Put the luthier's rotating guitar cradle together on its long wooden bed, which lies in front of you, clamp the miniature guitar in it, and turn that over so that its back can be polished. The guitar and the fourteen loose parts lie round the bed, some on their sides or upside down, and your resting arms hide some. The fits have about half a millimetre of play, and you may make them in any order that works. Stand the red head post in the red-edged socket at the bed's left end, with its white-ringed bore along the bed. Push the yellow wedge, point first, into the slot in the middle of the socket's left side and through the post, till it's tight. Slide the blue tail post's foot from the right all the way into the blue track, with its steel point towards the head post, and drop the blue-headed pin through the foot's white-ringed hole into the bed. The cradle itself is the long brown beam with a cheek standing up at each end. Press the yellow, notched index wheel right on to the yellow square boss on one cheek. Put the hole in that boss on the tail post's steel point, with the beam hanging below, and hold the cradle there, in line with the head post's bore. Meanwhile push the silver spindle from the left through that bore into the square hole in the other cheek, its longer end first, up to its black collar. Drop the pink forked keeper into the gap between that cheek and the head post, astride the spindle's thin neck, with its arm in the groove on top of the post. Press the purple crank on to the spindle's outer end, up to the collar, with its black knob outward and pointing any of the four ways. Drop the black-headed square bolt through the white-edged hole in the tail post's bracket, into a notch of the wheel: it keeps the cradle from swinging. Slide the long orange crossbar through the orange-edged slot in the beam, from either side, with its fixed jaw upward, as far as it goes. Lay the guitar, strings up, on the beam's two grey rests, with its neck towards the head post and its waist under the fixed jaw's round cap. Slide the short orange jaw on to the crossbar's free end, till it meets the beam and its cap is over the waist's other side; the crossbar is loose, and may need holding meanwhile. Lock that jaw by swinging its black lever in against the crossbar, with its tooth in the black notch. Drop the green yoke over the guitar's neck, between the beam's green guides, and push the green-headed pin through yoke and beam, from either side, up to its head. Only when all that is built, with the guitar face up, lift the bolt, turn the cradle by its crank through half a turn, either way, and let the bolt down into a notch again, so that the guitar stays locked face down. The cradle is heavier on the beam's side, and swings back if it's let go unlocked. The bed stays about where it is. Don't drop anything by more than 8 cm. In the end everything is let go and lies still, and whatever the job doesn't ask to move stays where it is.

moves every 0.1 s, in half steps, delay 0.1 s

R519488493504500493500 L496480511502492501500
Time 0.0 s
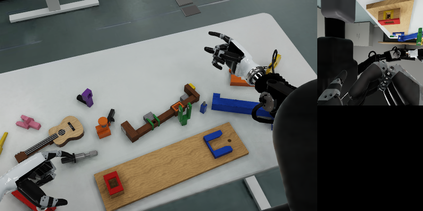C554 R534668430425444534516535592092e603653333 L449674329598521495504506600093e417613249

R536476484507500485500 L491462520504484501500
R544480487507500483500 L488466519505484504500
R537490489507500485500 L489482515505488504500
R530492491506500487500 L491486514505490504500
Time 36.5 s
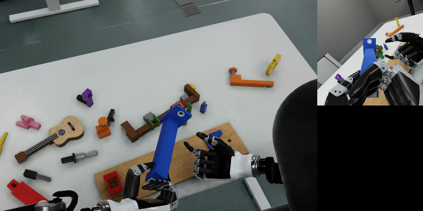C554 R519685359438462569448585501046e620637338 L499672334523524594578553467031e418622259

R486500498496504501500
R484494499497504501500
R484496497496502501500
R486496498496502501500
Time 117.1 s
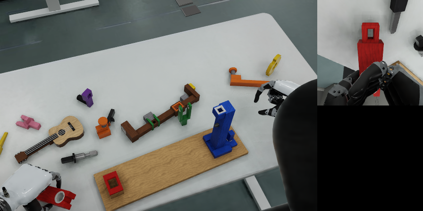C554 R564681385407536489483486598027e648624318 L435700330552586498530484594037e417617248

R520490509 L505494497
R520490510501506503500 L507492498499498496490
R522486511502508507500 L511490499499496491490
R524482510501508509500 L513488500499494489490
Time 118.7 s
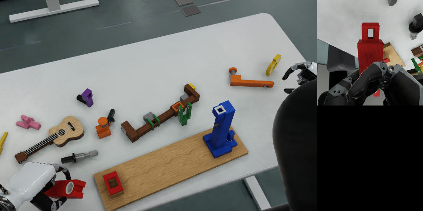C554 R580668392402515509506482598027e652619312 L444693331572569505512480597037e417616247

R520482510503506505500 L510494503499496489490
R524482512503508505500 L511492504499496489490
R522480511502508507500 L511494504499496489490
R522480511502508507500 L512494502499496489490
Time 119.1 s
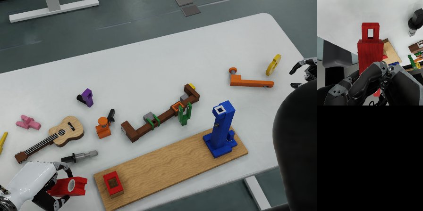C554 R584665394401510514512481598027e653617311 L445691332577564507508479598037e417617246

R522480511503508505500 L512494502499496489490
R518482510503506505500 L511494504499496491490
R509490505 L517490505499494485490
R506498502 L523486507497492476490
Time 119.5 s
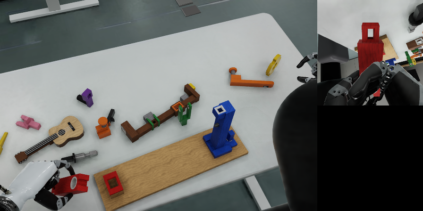C554 R588661396402505519517481597027e653616310 L447690333581557510502480598037e417618246

L525488506497492476490
L525490508497490476490
Re502508492 L527488507498488474490
Re502508492 L522492503498492479490
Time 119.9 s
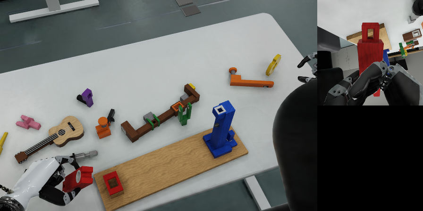C554 R588660397402505519517479596027e653616310 L453686335590540517490482598037e418620246

R503508497 L522494503497492476490
L526492504497488470490
R499494502 L521496500498492479490
R499496502 L521494500497494482490
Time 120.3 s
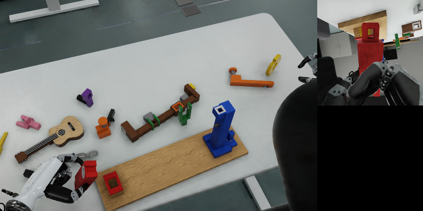C554 R588661396402505519517480596027e653617309 L457685336594525522481486597037e418623246

L522488505498490480490
L525488502497490478490
L517492499499494485490
L515492500499496489490
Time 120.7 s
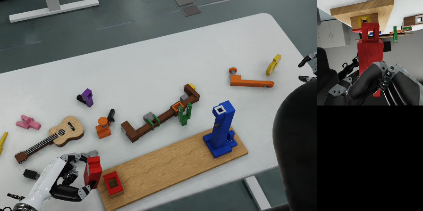C554 R588661396402505519517480596027e653617309 L460682337595513528473490596037e418624245

L514490502498494487490
L516490503498494487490e504514487
L514492502499494489490e504514487
L516500495495496488490
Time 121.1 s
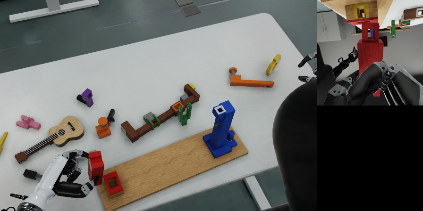C554 R588661396402505519517480597027e653617309 L462680338595506532468492595037e419626244

L513496498497496491490
L508496501499498496490
L508498501499498496490
L510498503500496494490
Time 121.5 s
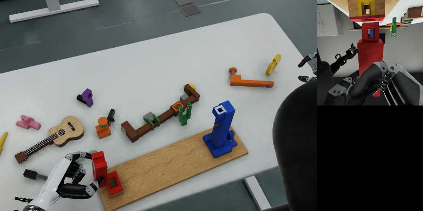C554 R588661396402505519517480597027e653617309 L464679338594502535465496594037e419627244

L511498504501496492490
L512500502501496492490
L512500502500498494490e507518492
L512498502500498494490e507520490
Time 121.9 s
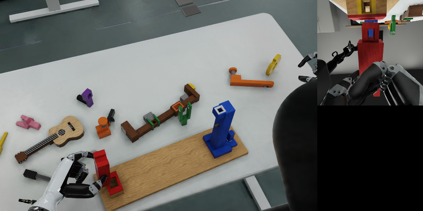C554 R588661396402505519517480597027e653617309 L465679339593498537463497593037e420629243

L513504498497496491490
Re502510494 L515504500499496491490
Re502510492 L512500502500496494490
R503508497 L512500502501498492490
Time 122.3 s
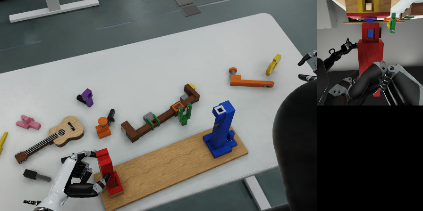C554 R588660396402505519517480596027e654618308 L467679340592493540460499592037e421632242

L510500501500498494490
R499494502 L506500502
hold
hold
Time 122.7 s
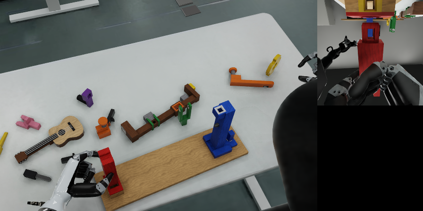C554 R588661396402505519518480596027e654618308 L469679340591491541459501591037e421633242

hold
hold
hold
hold
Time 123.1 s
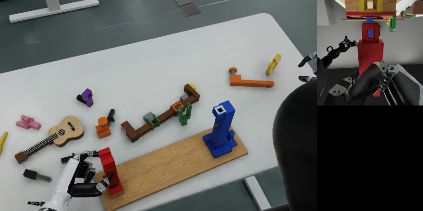C554 R588661396402506519517480596027e654618308 L469679340591490541459501591037e421634242

hold
L498502499
L496504499
L496508499
L498510499
L501512498
L501512498
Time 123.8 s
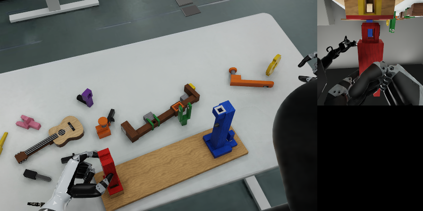C554 R588661396402505519517480596027e654618308 L469680340591490541459501591037e422634242

L501512498
L500512500
L500512500
L501512498e509516492
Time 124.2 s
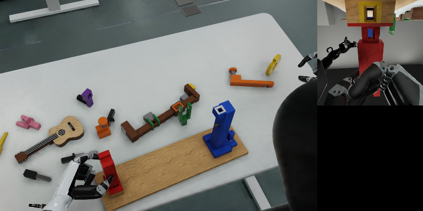C554 R588661396402505519517480596027e654618308 L469683340591490541459501591037e422636242

L500512500e509516492
L499514497
L501512498
L501512498
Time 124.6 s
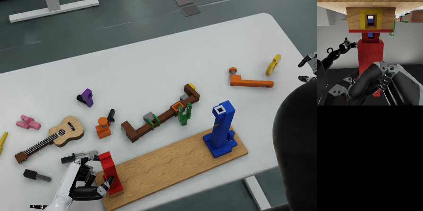C554 R588661396402505519517480596027e654618308 L469684340591490541459501591037e423638242

L501512498
L501512498
L501512498
L501512498
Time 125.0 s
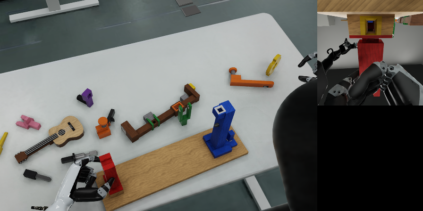C554 R588661396402505519517480596027e654618308 L469686340591490541459501591037e424640242

L501514498
L501512498e509516492
L500508500e509512492
L499508497
